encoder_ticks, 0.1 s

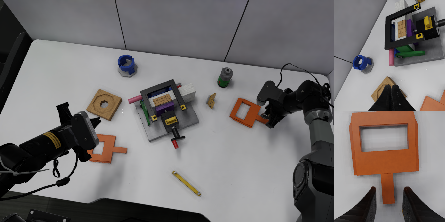R joints -6 130 -103 13 61 -80, 479 -326 70, 14 20 -97, 91 -40 5, 27. L joints -24 61 -42 -5 24 50, 293 173 256, 68 -33 -65, -72 -46 -52, 0. Camera 101 -46 870, 38 6 -92, 16 -99 0
1978,3530,875,2196,2748,1134,27,1774,2738,1573,1993,2322,2619,0

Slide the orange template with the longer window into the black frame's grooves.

1951,3550,860,2208,2774,1078,26,1780,2674,1615,1958,2301,2660,0
